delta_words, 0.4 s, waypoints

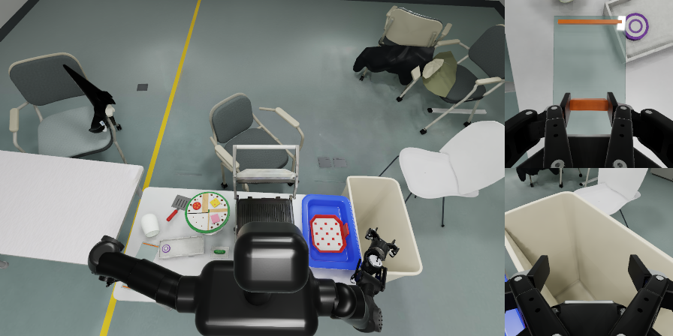R 668 1272 464, 59 44 68, 75 1 -66, 87. L -496 1353 339, 8 95 30, 97 -1 -22, 44. Camera 1423, 2 84 55, 100 -2 0

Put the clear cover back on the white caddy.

R right 0 open 1 L right 43 up 7 away 12 tipaway 1 cw 16 close 44
